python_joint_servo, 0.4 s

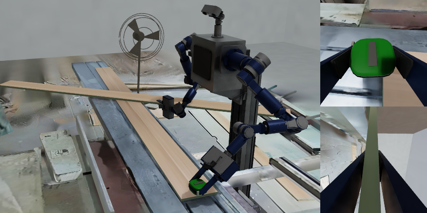R joints -119 72 61 -92 -78 108 34, 126 -596 19, 20 -98 0, 0 0 100, 15. L joints -49 -58 69 -126 -28 41 -13, 394 605 84, 76 6 -65, 7 -100 0, 70. Camera 950 1673 865, -32 -88 -34, -94 35 0
right.servo_j([-2.081, 1.251, 1.067, -1.607, -1.355, 1.889, 0.597])
right.gripper.move(0.015)
left.servo_j([-0.857, -1.004, 1.202, -2.199, -0.490, 0.718, -0.226])
left.gripper.move(0.070)

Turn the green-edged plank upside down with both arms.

right.servo_j([-2.082, 1.216, 1.093, -1.618, -1.326, 1.864, 0.613])
right.gripper.move(0.000)
left.servo_j([-0.852, -1.002, 1.215, -2.001, -0.547, 0.543, -0.154])
left.gripper.move(0.029)
